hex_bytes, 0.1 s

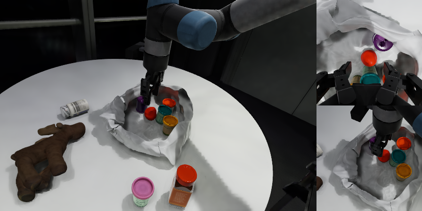R 21 337 524, 1 100 0, 39 0 92, 61. Camera 438, 8 58 81, 99 -13 0

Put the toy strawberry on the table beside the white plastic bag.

7FE7FC82E800800800489
